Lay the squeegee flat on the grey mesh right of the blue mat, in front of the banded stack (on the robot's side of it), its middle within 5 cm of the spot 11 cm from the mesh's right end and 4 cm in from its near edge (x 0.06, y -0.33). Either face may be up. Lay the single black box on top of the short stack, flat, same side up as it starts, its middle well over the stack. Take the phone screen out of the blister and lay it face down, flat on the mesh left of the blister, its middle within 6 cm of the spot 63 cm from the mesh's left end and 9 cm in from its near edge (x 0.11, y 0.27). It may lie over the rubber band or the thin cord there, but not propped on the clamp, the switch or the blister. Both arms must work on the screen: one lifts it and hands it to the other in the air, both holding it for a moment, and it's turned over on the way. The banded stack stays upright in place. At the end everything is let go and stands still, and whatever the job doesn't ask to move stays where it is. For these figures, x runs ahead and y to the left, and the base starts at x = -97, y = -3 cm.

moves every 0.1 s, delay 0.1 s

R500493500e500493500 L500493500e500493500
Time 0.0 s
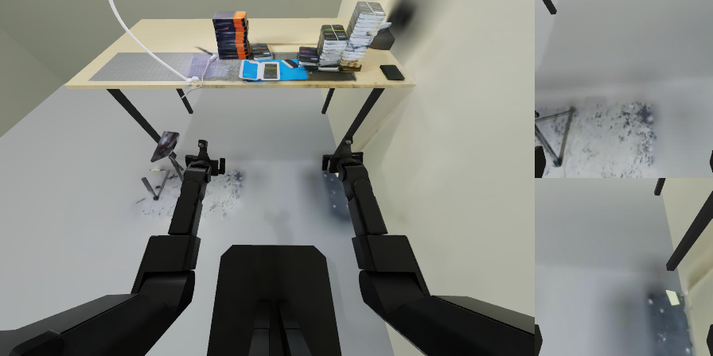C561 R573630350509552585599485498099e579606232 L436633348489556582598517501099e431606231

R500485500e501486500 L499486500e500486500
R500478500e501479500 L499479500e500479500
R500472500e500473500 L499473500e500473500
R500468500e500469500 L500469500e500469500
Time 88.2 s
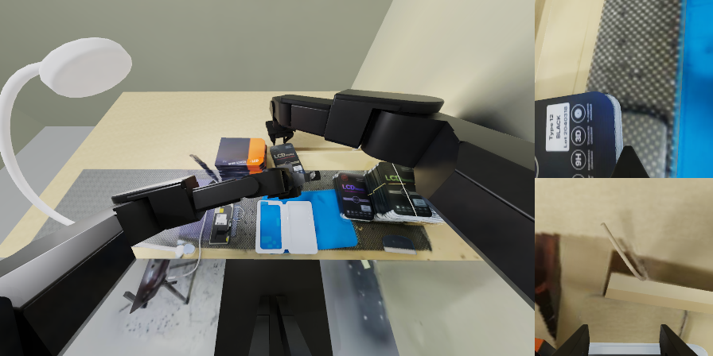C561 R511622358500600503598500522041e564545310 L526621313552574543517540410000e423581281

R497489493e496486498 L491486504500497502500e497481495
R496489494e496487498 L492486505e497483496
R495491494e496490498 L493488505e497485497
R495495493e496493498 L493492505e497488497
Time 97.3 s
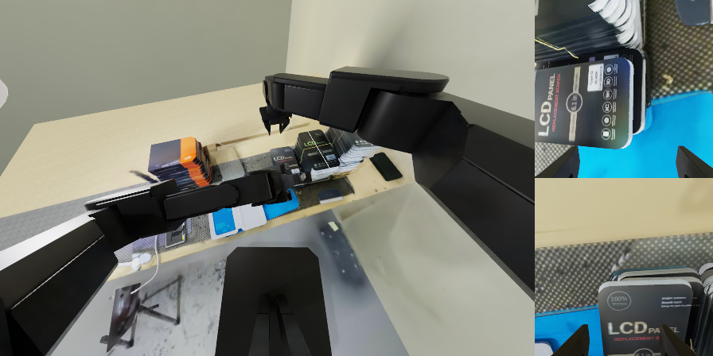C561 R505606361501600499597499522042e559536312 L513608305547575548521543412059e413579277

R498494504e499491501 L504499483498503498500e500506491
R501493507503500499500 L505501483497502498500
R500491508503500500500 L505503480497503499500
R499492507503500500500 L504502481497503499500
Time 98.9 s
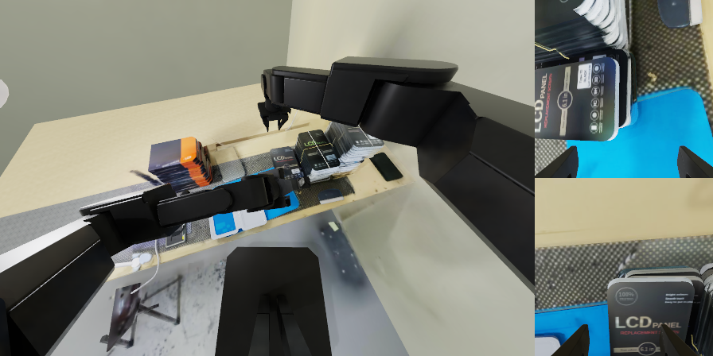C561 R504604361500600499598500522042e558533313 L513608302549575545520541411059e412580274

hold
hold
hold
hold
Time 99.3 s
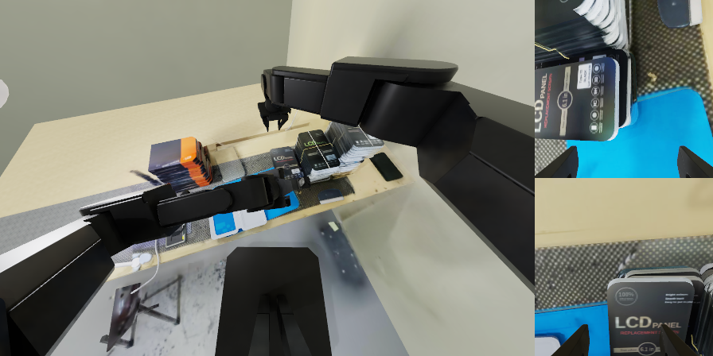C561 R504604361500600499598500522042e558533313 L513608302549575545520541411059e412580274

hold
hold
hold
hold
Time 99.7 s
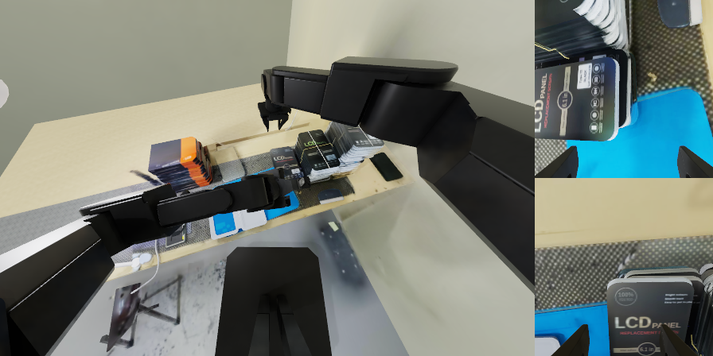C561 R505604361500600499598500522042e558533313 L513608302549575545520541411059e412580274

done
